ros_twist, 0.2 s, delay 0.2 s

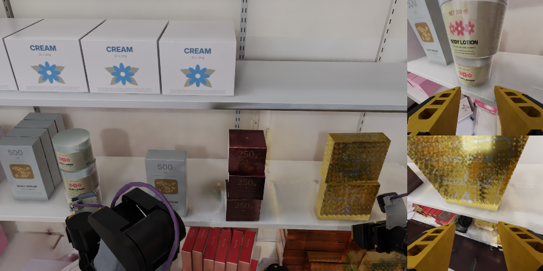R 272 -266 35, 84 29 -46, 29 -96 -7, 65. L 289 450 33, 91 38 -14, 39 -92 1, 50. Camera -348 123 662, 86 3 -51, 4 -100 0

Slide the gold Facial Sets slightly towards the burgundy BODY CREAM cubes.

right_twist: {linear: {x: 0.007, y: -0.031, z: -0.025}, angular: {x: 0.04, y: -0.05, z: 0.12}}
right_gripper: {position: 0.064}
left_twist: {linear: {x: 0.005, y: 0.003, z: -0.003}, angular: {x: 0.00, y: 0.00, z: 0.00}}
left_gripper: {position: 0.045}
